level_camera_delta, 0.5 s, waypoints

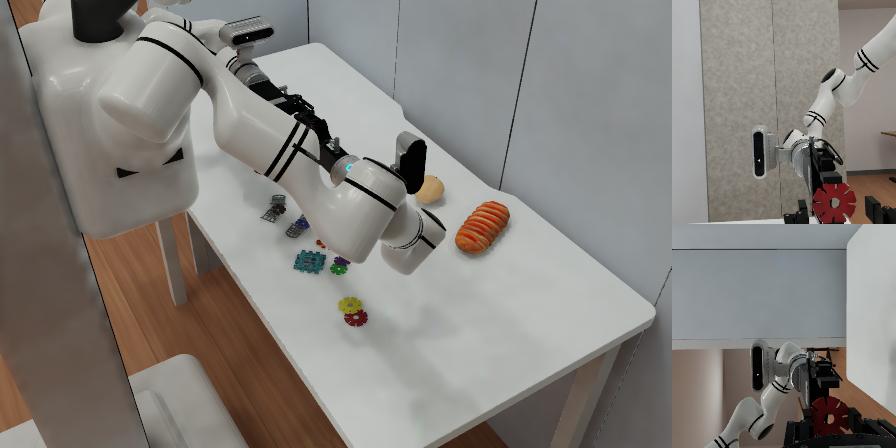R -56 650 996, -52 1 86, 1 100 0, 37. L -70 652 1019, 52 0 -86, -86 0 -52, 56. Camera 909, 0 65 76, 100 0 0

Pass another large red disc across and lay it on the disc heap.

R498499501501500501493 L504498491500500500501
